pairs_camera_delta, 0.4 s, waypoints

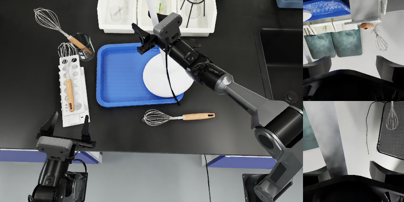R -24 -238 674, -70 -67 23, -71 66 -25, 61. L -243 50 682, 11 -90 43, -99 -16 -7, 86. Camera 807, 1 -40 -92

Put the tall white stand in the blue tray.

R: position x=+1 y=+4 z=+8 rotation rx=-2.0 ry=+0.5 rz=-0.2 grip=+2
